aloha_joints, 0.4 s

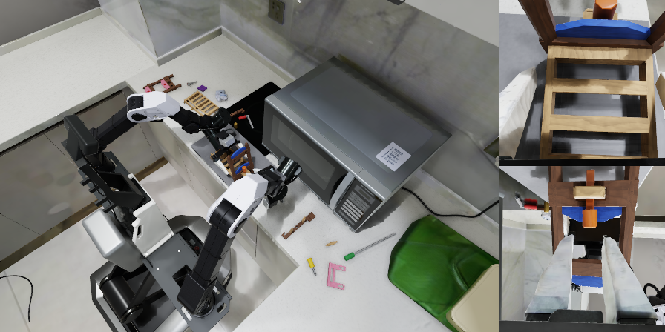R joints 9 124 -75 19 48 120, 385 -137 106, 13 77 -62, -98 18 1, 26. L joints -31 145 -86 -18 -52 33, 392 -41 49, 0 -89 -46, -100 0 0, 96. Camera 37 -514 989, 35 39 -85, 74 -67 0
[-0.550, 2.526, -1.493, -0.306, -0.901, 0.575, 0.95, 0.160, 2.173, -1.313, 0.340, 0.838, 2.088, 0.26]

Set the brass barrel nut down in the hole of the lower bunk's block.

[-0.511, 2.476, -1.463, -0.250, -0.928, 0.619, 0.95, 0.160, 2.173, -1.313, 0.340, 0.838, 2.088, 0.26]
